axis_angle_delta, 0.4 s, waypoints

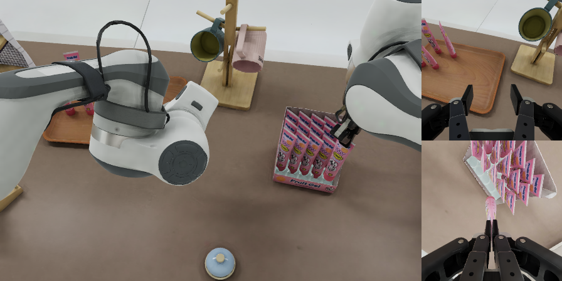R 472 -213 219, 1 -2 -100, 75 -66 2, 5. L 540 160 196, 77 24 -59, 31 -95 1, 57. Camera 2 2 851, 57 7 -82, 12 -99 -1

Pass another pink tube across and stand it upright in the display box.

right position: 1.1 -1.1 -1.8; rotation: 0.67 -0.09 0.74 0.8; gripper: 0.0
left position: 5.0 5.2 -3.1; rotation: -0.08 0.20 0.98 12.7; gripper: 5.8
